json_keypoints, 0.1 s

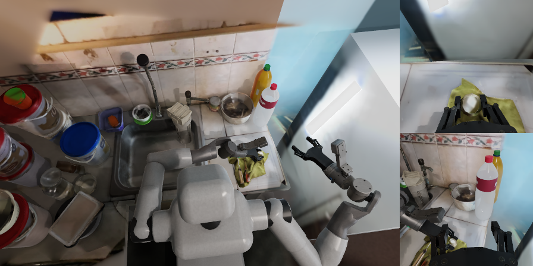R 262 -423 477, 89 40 -24, 41 -91 1, 72. L 336 -321 224, 10 -78 -62, -99 -12 0, 33. Camera -101 22 1325, 48 -3 -88, -11 -99 -2
{"right": {"points": [155.4, -470.6, 505.8, 242.8, -381.0, 476.4, 280.6, -465.3, 476.9]}, "left": {"points": [324.4, -227.1, 298.1, 310.0, -323.9, 223.7, 362.5, -317.3, 223.8]}}

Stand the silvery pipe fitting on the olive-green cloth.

{"left": {"points": [324.9, -229.1, 286.5, 315.8, -325.1, 212.0, 357.5, -319.9, 212.1]}}
